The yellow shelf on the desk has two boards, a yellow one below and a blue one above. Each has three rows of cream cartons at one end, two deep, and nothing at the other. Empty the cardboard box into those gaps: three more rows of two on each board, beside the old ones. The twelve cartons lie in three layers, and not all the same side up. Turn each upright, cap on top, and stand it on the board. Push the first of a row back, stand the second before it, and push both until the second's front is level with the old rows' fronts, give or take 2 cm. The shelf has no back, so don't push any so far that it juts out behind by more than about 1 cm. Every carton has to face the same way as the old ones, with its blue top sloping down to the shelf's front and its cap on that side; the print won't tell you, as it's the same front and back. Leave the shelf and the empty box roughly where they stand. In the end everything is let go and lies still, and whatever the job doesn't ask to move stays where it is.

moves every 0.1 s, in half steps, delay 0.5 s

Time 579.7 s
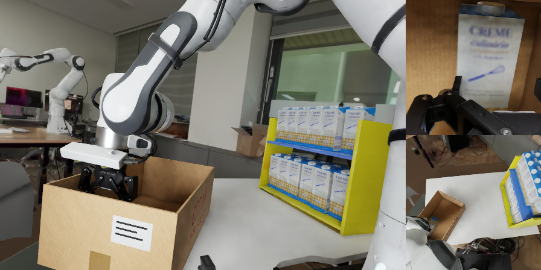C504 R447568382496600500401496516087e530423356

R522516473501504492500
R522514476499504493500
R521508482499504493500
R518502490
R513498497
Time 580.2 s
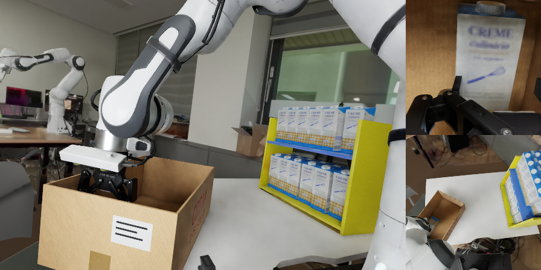C504 R447569382497600500401497516087e529424356

R508494501
R506492500
R503492500
R502492499
R500492500
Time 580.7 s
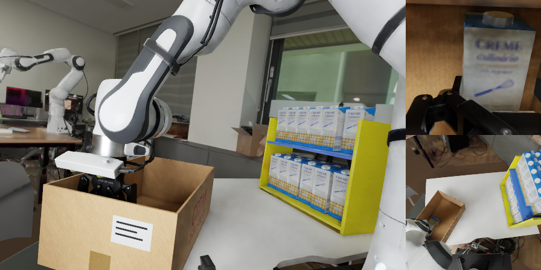C504 R449572379499600500402499518087e528424354

R502494499
R500496497
hold
hold
hold
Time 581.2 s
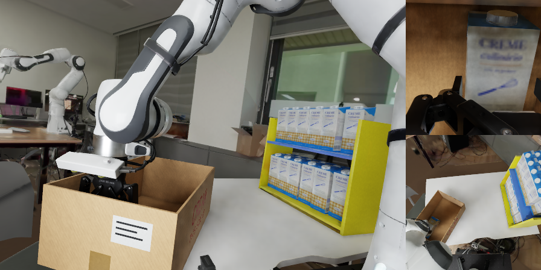C504 R449572379501600500402501519087e528424354

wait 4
R497500503498502501500
R495502507498506501500
R492510512498506501500
R489518518500506500500
R490534525
R489552530
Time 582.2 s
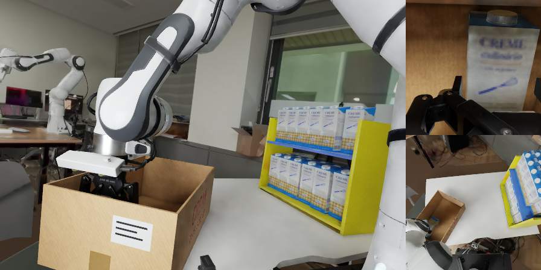C504 R450571379501600500402501519087e528424354

R488570535
R486584536
R483586536
R482582534
R480564528502498506500
